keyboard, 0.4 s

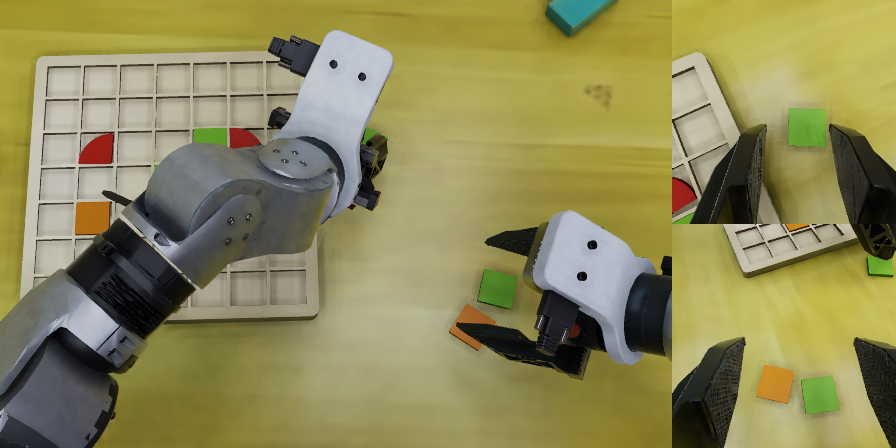R 102 642 160, -78 55 30, 36 1 93, 59. L 15 671 288, 28 77 57, 90 -2 -43, 34. Camera 705, 0 95 31, 100 0 0

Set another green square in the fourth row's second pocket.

L> d7 f8 w1 x1
